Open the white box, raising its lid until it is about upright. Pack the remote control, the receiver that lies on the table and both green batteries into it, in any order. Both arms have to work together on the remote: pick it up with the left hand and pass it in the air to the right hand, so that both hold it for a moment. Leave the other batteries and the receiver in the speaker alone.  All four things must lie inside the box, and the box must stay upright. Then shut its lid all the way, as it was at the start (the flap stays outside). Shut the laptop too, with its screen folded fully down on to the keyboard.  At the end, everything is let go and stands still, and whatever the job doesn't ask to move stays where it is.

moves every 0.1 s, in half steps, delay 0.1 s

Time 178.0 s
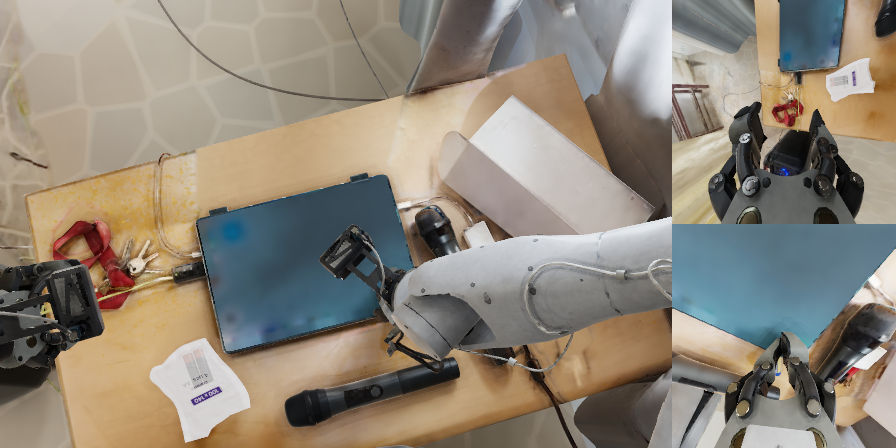C576 R515768292482595524567494574000e587655279 L426708280542578546526538411062e376649177

R490430515502500502540
R493434513502500502540
R491438513502500502531
R493462509502500502519
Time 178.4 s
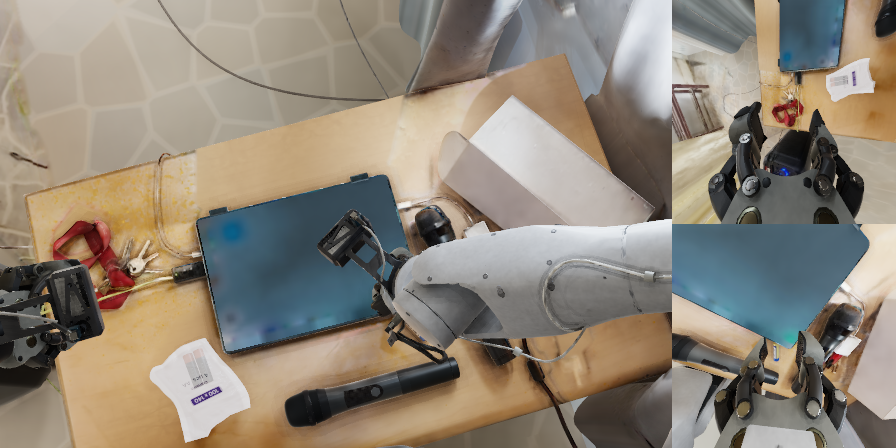C576 R514756294482595524567494574046e590648277 L426708280542578546526538411062e376649177

R493482507502500502509
R498496502
R498496502
R498496502
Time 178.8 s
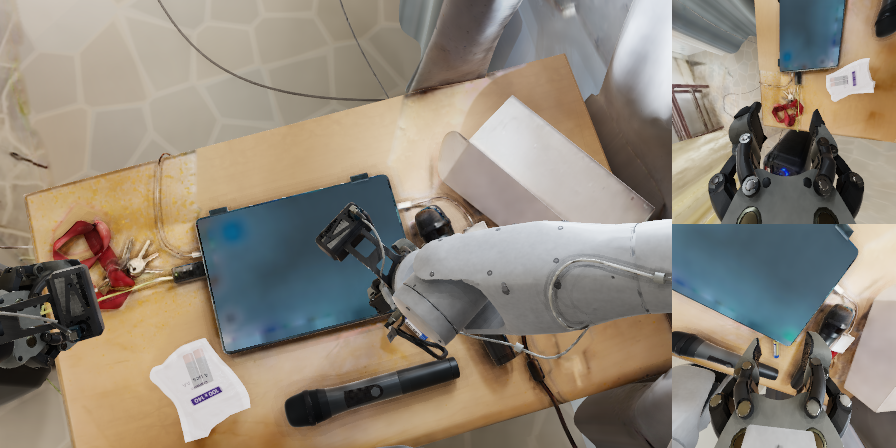C576 R514753295481595524568494573060e591646276 L426708280542578546526538411062e376649177

R498496502
R498496500
R498498500
hold
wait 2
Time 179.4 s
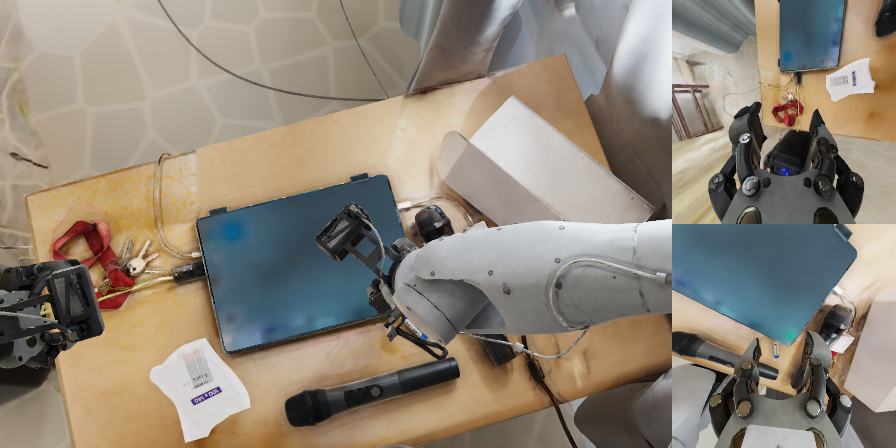C576 R514753295481595525568495573060e591646276 L426708280542578546526538411062e376649177

hold
hold
hold
hold
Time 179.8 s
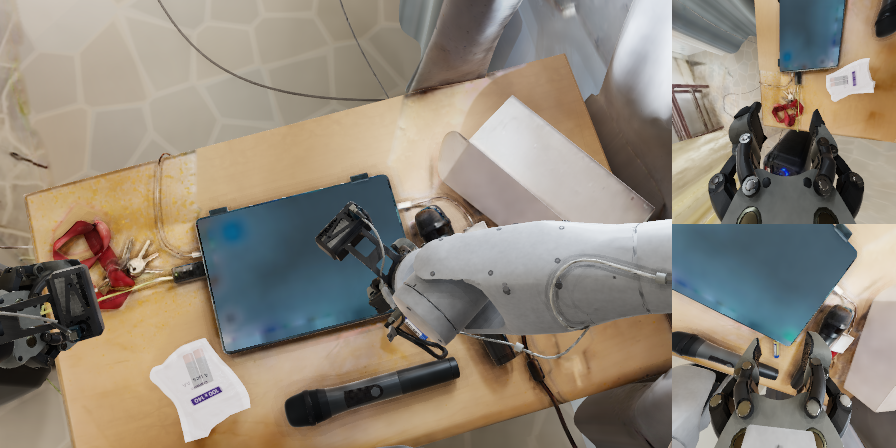C576 R514753295481595525568495573060e591646276 L426708280542578546526538411062e376649177

hold
hold
hold
hold
